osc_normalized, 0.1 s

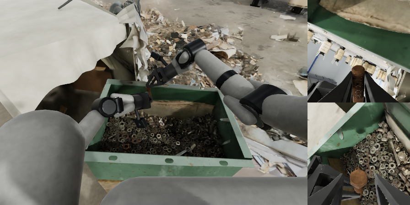R 596 77 349, -3 78 -63, 74 -41 -54, 43. L 551 83 299, 68 -49 -54, 28 86 -43, 15. Base. Camera 63 58 786, 69 1 -72, 0 -100 -1

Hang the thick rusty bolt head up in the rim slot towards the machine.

[0.002, 0.013, -0.010, 0.000, 0.000, 0.000, 0.01, 0.000, 0.000, 0.000, 0.000, 0.000, 0.000, 1.00, 0.000, 0.000, 0.000]
